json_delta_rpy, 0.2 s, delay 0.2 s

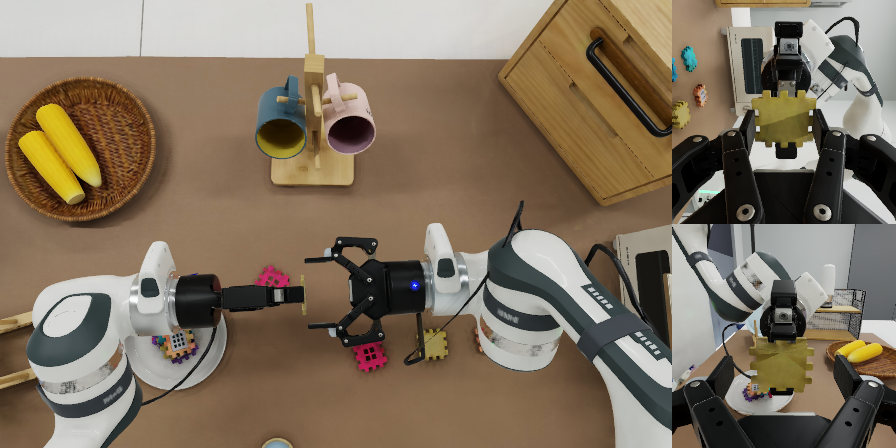R 489 42 246, -5 100 0, 100 5 1, 87. L 487 53 243, 4 -100 -1, 0 -1 100, 52. Camera 487 4 911, 15 -1 -99, -2 -100 1

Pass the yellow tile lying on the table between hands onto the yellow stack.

{"right": {"grip": 0.54}, "left": {"grip": 0.48}}
